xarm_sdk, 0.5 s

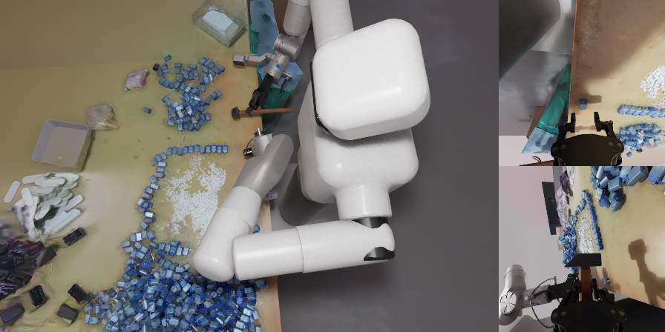R 197 -245 98, 58 78 -24, -14 -19 -97, 24. L 186 -116 58, 6 -35 -93, 99 16 0, 36. Camera 239 270 1080, -2 -31 -95, -100 8 0
right.set_servo_cartesian([196.7, -245.2, 98.0, -103.8, 0.1, -36.4])
right.set_gripper_position(294)
left.set_servo_cartesian([186.3, -115.6, 57.7, 180.0, 21.0, 99.2])
left.set_gripper_position(440)

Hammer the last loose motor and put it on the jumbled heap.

right.set_servo_cartesian([197.0, -245.4, 97.9, -103.8, 0.1, -36.3])
right.set_gripper_position(100)
left.set_servo_cartesian([188.8, -134.9, 22.3, 179.9, 21.0, 98.7])
left.set_gripper_position(442)
